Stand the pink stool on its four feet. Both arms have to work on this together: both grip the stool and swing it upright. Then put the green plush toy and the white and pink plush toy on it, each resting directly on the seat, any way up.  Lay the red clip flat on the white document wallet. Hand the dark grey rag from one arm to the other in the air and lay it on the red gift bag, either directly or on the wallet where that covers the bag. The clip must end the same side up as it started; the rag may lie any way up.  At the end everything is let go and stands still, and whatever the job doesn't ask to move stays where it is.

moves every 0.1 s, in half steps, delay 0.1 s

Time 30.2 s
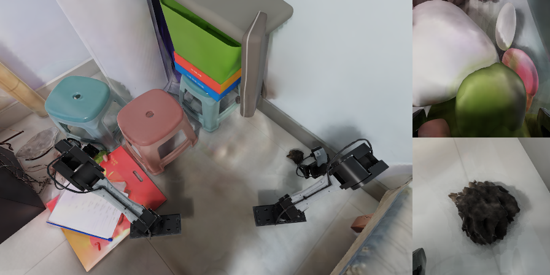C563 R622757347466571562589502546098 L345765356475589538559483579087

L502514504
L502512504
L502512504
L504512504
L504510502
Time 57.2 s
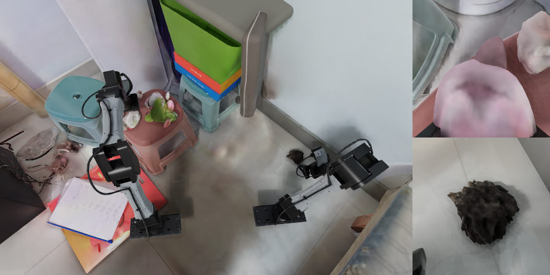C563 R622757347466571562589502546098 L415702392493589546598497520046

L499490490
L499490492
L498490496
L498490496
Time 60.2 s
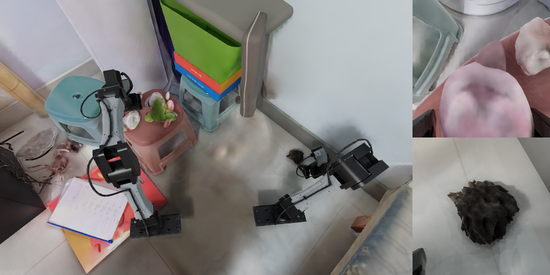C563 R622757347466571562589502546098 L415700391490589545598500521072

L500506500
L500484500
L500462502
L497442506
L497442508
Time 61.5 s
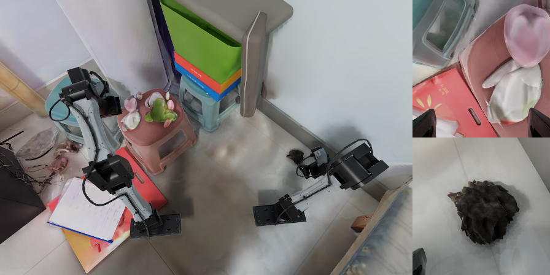C563 R622757347466571562589502546098 L403680365496593536597495523072

L480550373484514480500
L481564377482514480500
L485572380482512480500
L487576382484512482500
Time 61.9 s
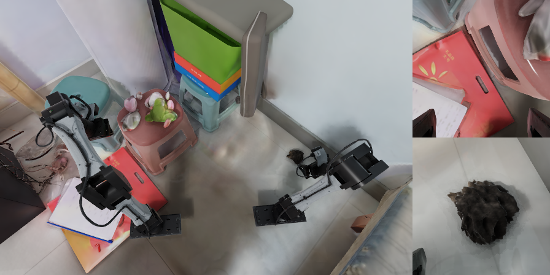C563 R622757347466571562589502546098 L397689343505597525597489523072

L487580384486512482500
L484580388488512485500
L482584391491512487500
L482586391491510489500
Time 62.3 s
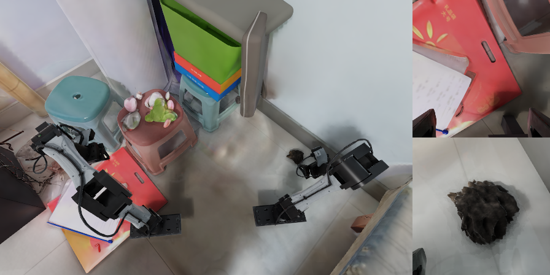C563 R622757347466571562589502546098 L393702323514598515596483523072

L482588389493510491500
L480588387493510493500
L481588383492510495500
L483588383492510497500
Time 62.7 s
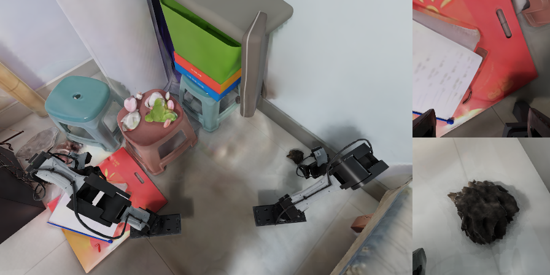C563 R622757347466571562589502546098 L388715304517598512595480525072

L485588382492510499500
L487588380492508501500
L492590376490506501500
L496590375490506501500
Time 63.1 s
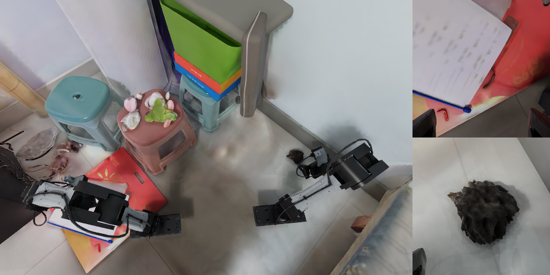C563 R622757347466571562589502546098 L382727285511599509595487527072

L502592373490504501500
L506592374490502503500
L513586385492502501500
L519582398492502501500
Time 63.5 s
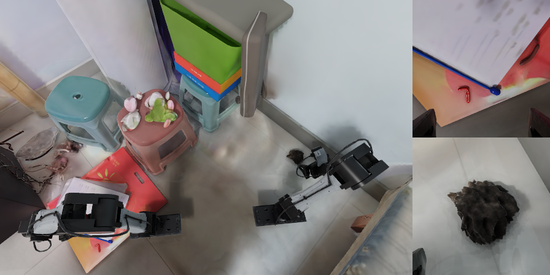C563 R622757347466571562589502546098 L377739263502600504595497532072

L524576430494504497500
L529572457497504494500
L529564477499504492500
L530556483501502492500
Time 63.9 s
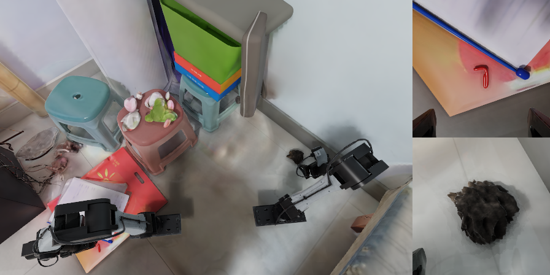C563 R622757347466571562589502546098 L376748253497600500595503532072

L529544491501502492500
L529538495503500490500
L528532499503500490500
L528528501503500490500
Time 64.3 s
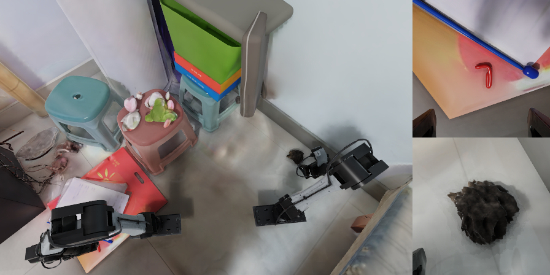C563 R622757347466571562589502546098 L376750251497600499595503531072

L526526503503500492500
L526526503503500492500
L528526503503500490500
L528524503503498490500
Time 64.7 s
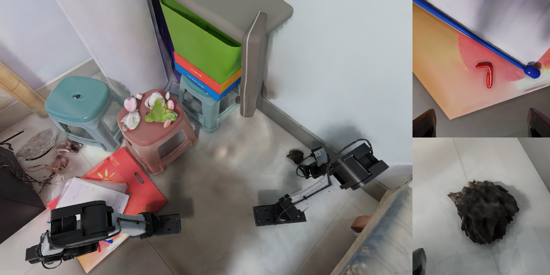C563 R622757347466571562589502546098 L377751251497600499595503531072

L522520504503498492500
L512510501
L504504500
hold
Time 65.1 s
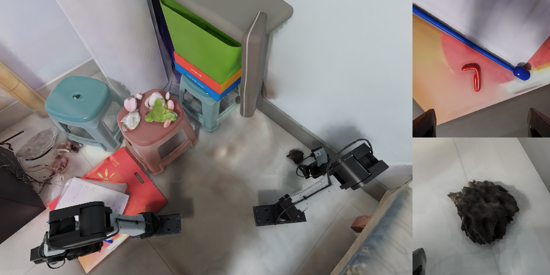C563 R622757347466571562589502546098 L380753251501600500595499532072

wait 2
L499518494500500500494
L498536486500500500494
L502546484500500498488
L506544487500502496488
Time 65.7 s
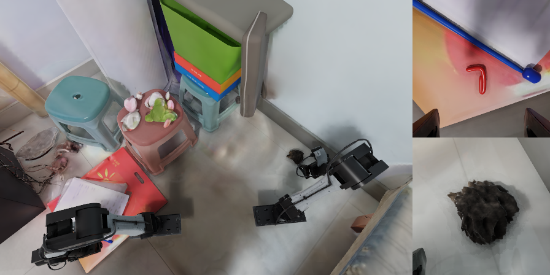C563 R622757347466571562589502546098 L379758249500600500594500533062

L505526492500504498488
L502522496500502498488
L500522496500502500488
L500518498500502500488
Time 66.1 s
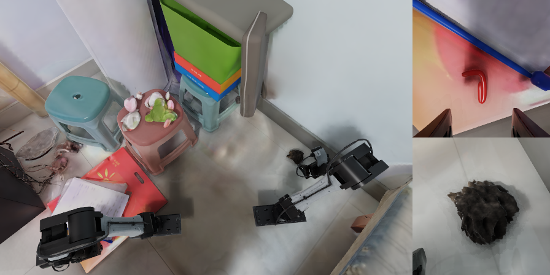C563 R622757347466571562589502546098 L379763248500600500595500532043

L504516498500502498488
L502516500500502498490
L500518500500502500495
L502516500
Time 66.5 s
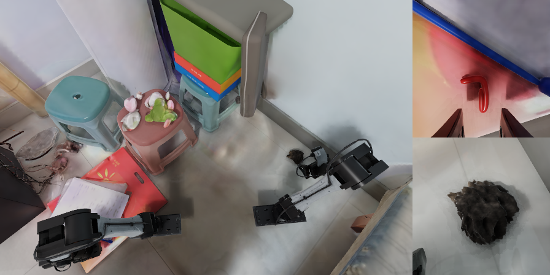C563 R622757347466571562589502546098 L379766248501600500595499532029

L502514500
L502512500
L502510500
L502506500
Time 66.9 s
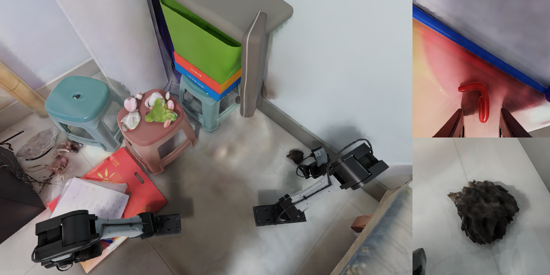C563 R622757347466571562589502546098 L379769248500600500595500531029

L500504500
hold
hold
hold
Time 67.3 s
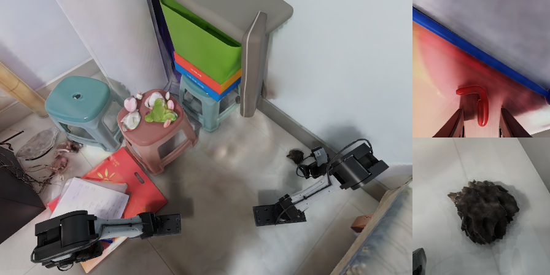C563 R622757347466571562589502546098 L379769248501600500595499531029

hold
L500500500500500500495
L500500500500500500495
L500500500500500500492
L500500500500500500492
L500500500500500500492
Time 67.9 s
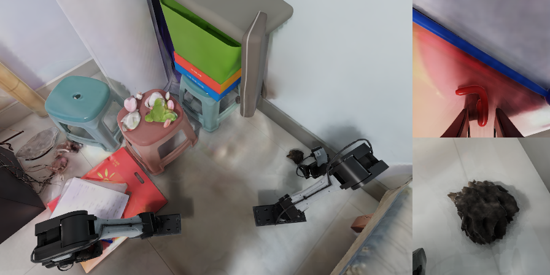C563 R622757347466571562589502546098 L379769248501600500595499531018

L500500500500500500492
L500500500500500500494
L500500500500500500495
L500500500500500500495
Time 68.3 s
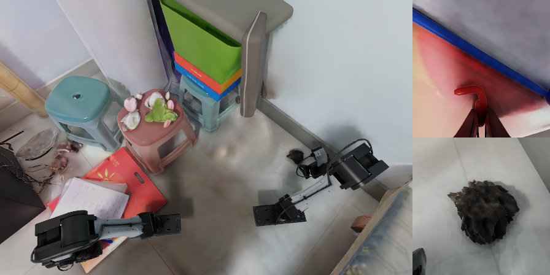C563 R622757347466571562589502546098 L379769248501600500595499531008

L500500500500500500495
L500500500500500500495
L500500500500500500495
L500500500500500500506
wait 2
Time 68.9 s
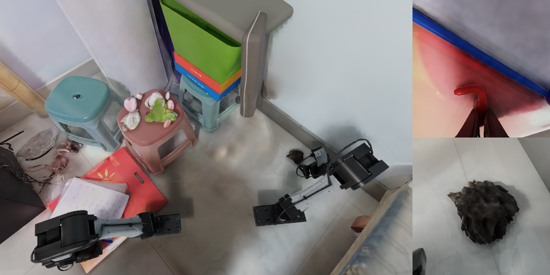C563 R622757347466571562589502546098 L379769248501600500595499531007

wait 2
R497506506 L500492500
R497512512 L500484500
R494518513 L498454504
R488522515 L495426508
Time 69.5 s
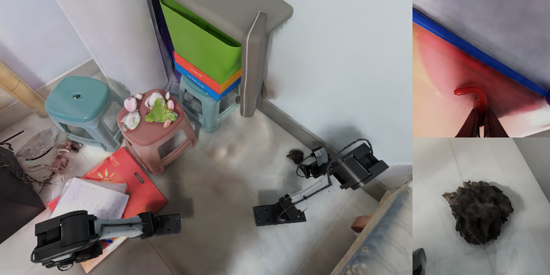C563 R623758348468571563589499546098 L381769249504600501595496531007

R485518510497500506500 L479428504497500508500
R485518510497500506500 L461438524496500514500
R487520513 L462452550497498510500
R484522514497500506500 L465462577497498508500
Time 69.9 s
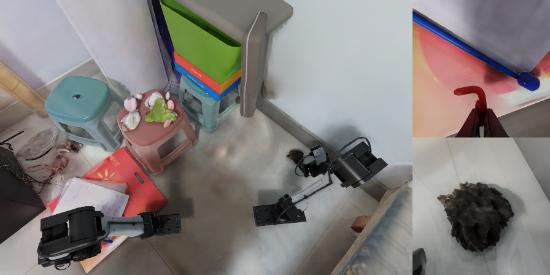C563 R623760350468571563589499546098 L381761253505600501595495530007

R482522514495500506500 L461470582497494510500
R485518510495500506500 L464474566497492510500
R485518510 L466476567499490508500
R487520511 L464476572499490508500
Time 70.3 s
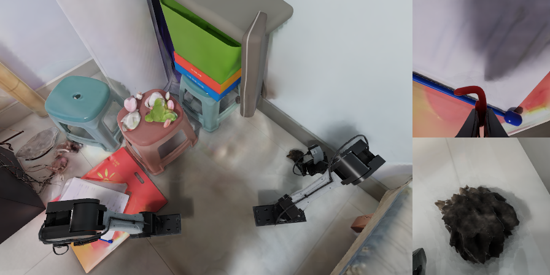C563 R621762352467571563588500547098 L379760265504600500596496528007

R489518509 L466478567499492508500
R487520509 L470486569499492508500
R487522511 L475494566499490506500
R487520509 L475496558500492504500
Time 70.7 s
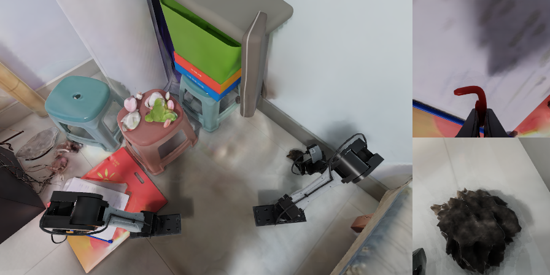C563 R621764354467570563588500547098 L376760276502600500596498528007

R485520508496502504500 L479510540500492502500
R487520507 L481518526500492504500
R483522504496502504500 L482520520502494504500
R480524502493502505500 L484518516502496504500
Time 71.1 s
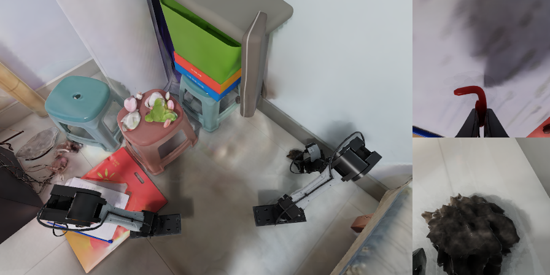C563 R621765356468570564589498546098 L375763281502600500595498530007

R480524502493502505500 L489516513
R478522500493500505500 L493514511
R480522498493500507500 L495512511
R480522500493500505500 L497510510
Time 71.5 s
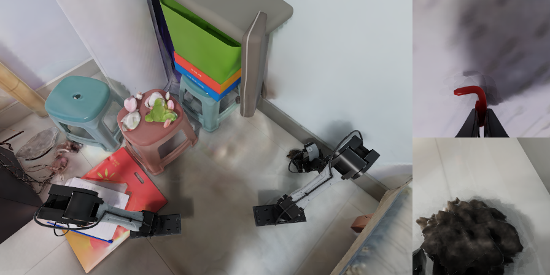C563 R619767357467570564589499546098 L373766281501600500595499531007

R483524504494502503500 L499508510
R483522506496502504500 L499506510
R484518500493502505500 L499502510
R485516494493502505500 L501502510
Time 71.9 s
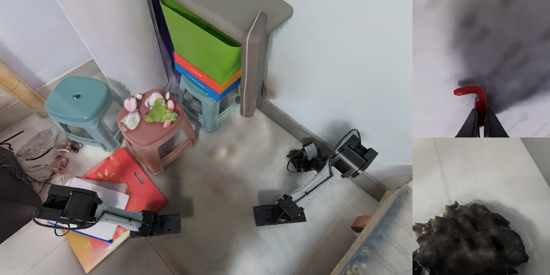C563 R619769359467570564589499546098 L373767281501600500595499531007

R487512494494500503500 L501500510
R487512494494500503500 L501500510
R487512494494500503500 L501500508
R489512495496500504500 L501500508
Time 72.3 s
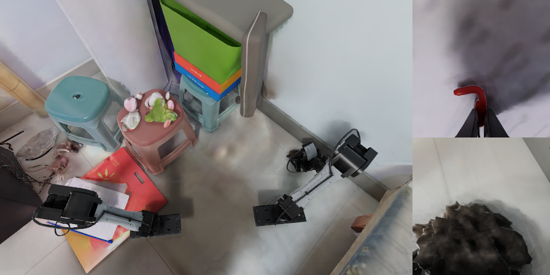C563 R618769359467570563589500546098 L373767282501600500595499531007

R489510493 L502500504
R493508493
R494504497
hold
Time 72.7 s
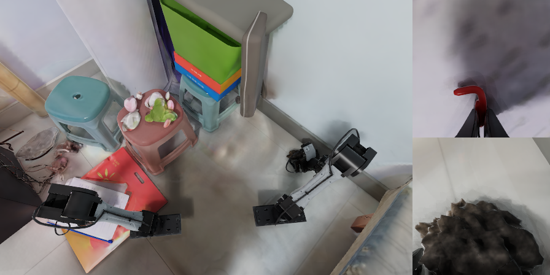C563 R617770358466571562589502546098 L373767282501600500595499532007

hold
hold
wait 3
R500500500500500500495 L500500502500500500520
R500500500500500500495 L500500502500500500520
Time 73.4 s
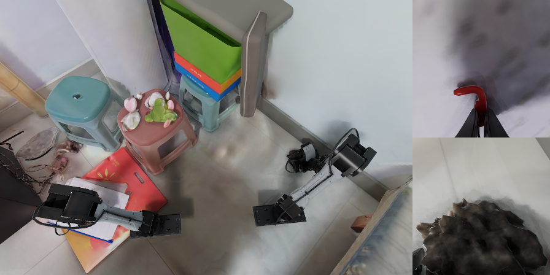C563 R617770358466571562589502546096 L374767282501600500595499532015

R500500500500500500494 L498498502500500500511
R500500500500500500494 L498498500
R500500500500500500494
R500500500500500500494
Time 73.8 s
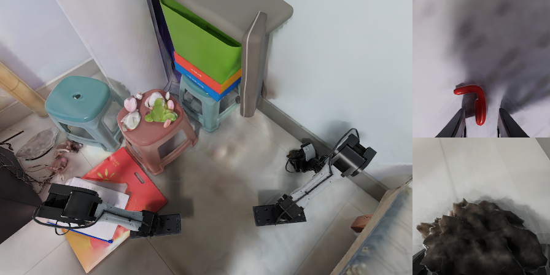C563 R617770358466571562589502546087 L374767282501600500595499532026

R500500500500500500494
R500500500500500500494
R500500500500500500494
R500500500500500500494
